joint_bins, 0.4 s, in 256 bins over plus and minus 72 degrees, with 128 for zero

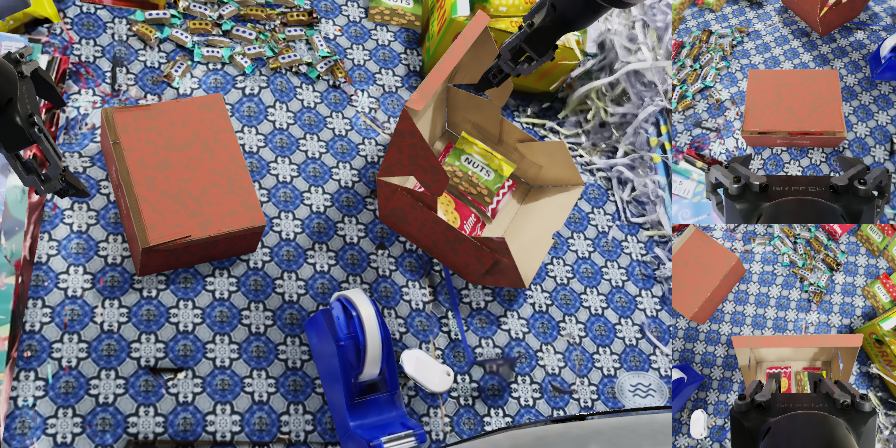R joints -116 -67 52 94 111 -34 -21, 518 -182 212, 13 18 -98, 76 -65 -2, 32. L joints -43 -29 110 -94 -57 13 41, 467 220 132, 11 -51 -85, -98 -21 0, 101. Camera 7 217 855, 45 -28 -85, -13 -96 25

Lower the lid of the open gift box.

115 114 130 112 136 131 129 75 128 128 128 128 128 128 128 255
